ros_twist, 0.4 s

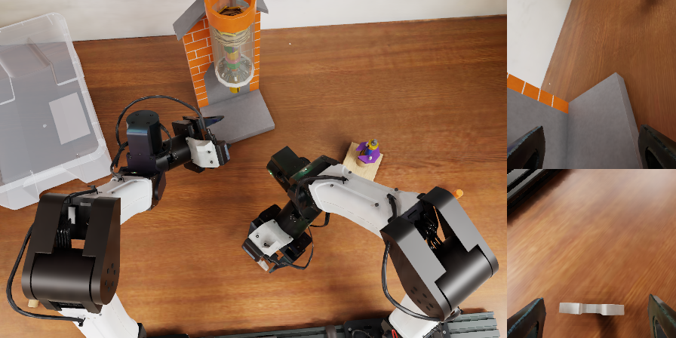R 168 0 57, -44 55 -71, 76 65 3, 66. L 421 62 103, 48 -81 -34, -73 -16 -67, 60. Camera 23 29 893, 37 -3 -93, -8 -100 0

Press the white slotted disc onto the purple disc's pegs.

right_twist: {linear: {x: -0.001, y: 0.000, z: -0.032}, angular: {x: 0.01, y: 0.01, z: -0.03}}
right_gripper: {position: 0.066}
left_twist: {linear: {x: 0.000, y: 0.000, z: 0.000}, angular: {x: 0.00, y: 0.00, z: 0.00}}
left_gripper: {position: 0.060}
